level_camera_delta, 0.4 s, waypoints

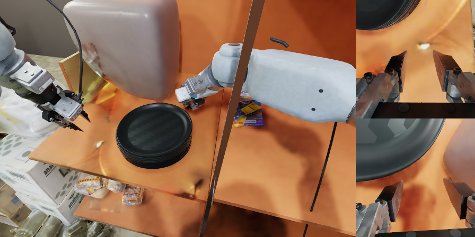R 21 412 592, -36 74 56, -40 -67 63, 52. L -279 372 412, 18 93 32, -45 37 -81, 32. Camera 519, 0 64 77, 100 0 0

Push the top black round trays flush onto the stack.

R492501494500500500501 L500500500500500500499
